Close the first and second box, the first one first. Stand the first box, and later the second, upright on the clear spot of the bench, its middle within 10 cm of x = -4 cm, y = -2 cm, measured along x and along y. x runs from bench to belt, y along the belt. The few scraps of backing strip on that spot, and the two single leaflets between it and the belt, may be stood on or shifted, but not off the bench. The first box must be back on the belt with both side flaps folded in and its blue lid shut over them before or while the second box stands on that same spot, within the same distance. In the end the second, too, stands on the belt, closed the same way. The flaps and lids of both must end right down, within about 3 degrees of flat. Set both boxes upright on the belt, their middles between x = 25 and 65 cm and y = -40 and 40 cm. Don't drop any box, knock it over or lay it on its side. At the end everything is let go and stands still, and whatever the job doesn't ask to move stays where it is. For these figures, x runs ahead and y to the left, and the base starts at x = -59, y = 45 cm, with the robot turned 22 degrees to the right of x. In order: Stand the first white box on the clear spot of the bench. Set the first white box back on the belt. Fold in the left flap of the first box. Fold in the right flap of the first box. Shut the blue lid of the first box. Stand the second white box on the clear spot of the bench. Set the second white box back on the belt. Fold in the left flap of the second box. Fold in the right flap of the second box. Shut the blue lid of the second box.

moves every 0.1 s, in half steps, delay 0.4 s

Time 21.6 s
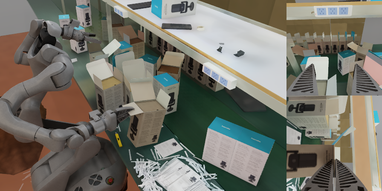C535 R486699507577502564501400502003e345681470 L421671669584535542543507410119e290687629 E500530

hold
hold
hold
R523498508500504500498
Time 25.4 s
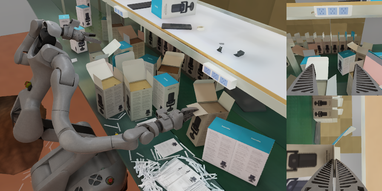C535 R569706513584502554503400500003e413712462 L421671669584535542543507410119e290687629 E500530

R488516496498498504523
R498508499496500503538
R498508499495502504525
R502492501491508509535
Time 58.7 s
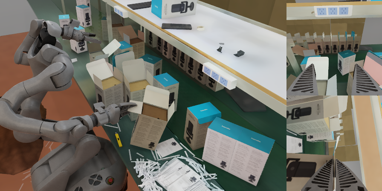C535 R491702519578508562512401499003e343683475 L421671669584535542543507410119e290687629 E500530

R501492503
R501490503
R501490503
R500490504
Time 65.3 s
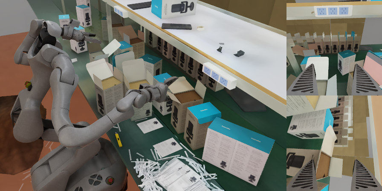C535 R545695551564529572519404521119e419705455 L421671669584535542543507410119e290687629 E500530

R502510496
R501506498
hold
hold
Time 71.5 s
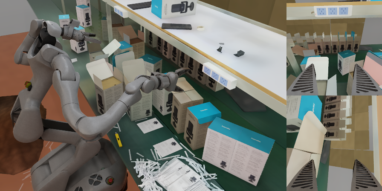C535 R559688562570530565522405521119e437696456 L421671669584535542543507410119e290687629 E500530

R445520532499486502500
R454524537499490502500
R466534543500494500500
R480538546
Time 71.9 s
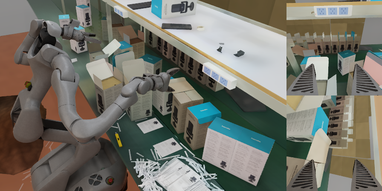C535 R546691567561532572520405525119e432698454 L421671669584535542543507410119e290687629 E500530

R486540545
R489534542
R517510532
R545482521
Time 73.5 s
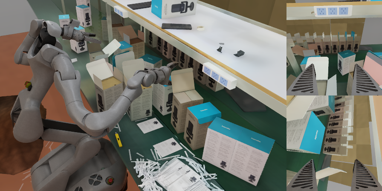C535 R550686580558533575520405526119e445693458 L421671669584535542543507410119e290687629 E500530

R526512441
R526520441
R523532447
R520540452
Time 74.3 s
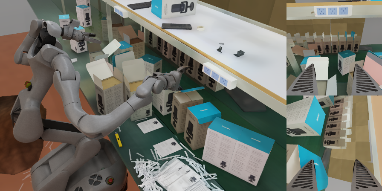C535 R561686558558533575520405526119e443693457 L421671669584535542543507410119e290687629 E500530

R503526495
R501512498
R490480502
R479452501
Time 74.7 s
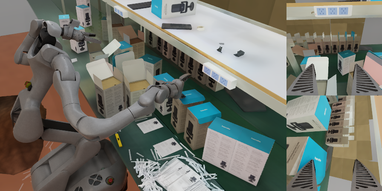C535 R564695554558532575520405526119e441695457 L421671669584535542543507410119e290687629 E500530

R477438501
R478444502
R487466502
R496490503
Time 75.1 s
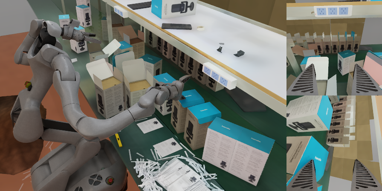C535 R562691553558532575519405526119e441695457 L421671669584535542543507410119e290687629 E500530

hold
hold
hold
hold
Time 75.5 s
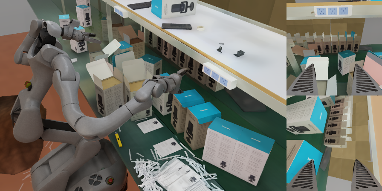C535 R560684553558533575520405526119e440694456 L421671669584535542543507410119e290687629 E500530

R484484492
R468470483
R459470483
R457474482
R458474481
R460474481
R476486490
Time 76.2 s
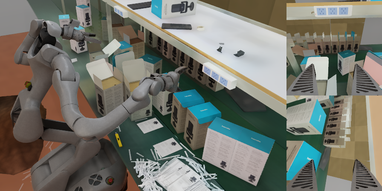C535 R554679551558532575519405526119e438695455 L421671669584535542543507410119e290687629 E500530

R493498496
hold
hold
hold
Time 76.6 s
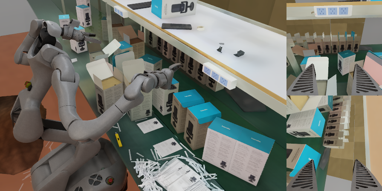C535 R547673548558533575519405526119e435696454 L421671669584535542543507410119e290687629 E500530

hold
hold
hold
hold
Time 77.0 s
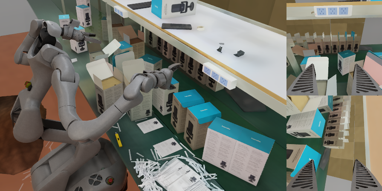C535 R547673547558533575519405526119e435696454 L421671669584535542543507410119e290687629 E500530

hold
hold
hold
hold
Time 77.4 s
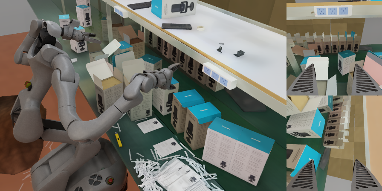C535 R547673547558533575519405526119e435696454 L421671669584535542543507410119e290687629 E500530

hold
hold
hold
hold
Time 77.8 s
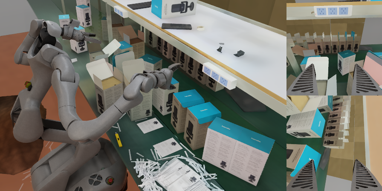C535 R547673547558533575519405526119e435696454 L421671669584535542543507410119e290687629 E500530

done
